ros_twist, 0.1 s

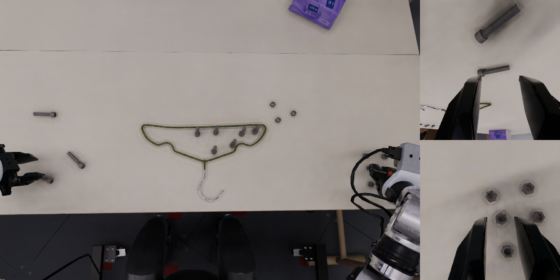R 325 -364 44, 58 -3 -82, -7 -100 -1, 25. L 210 364 62, 28 -34 -90, 77 64 0, 35. Camera 151 24 719, 26 -1 -97, 15 -99 5

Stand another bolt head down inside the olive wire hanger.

right_twist: {linear: {x: 0.000, y: 0.000, z: 0.000}, angular: {x: 0.00, y: 0.00, z: 0.00}}
right_gripper: {position: 0.025}
left_twist: {linear: {x: -0.005, y: 0.015, z: -0.017}, angular: {x: 0.06, y: 0.04, z: -0.03}}
left_gripper: {position: 0.035}
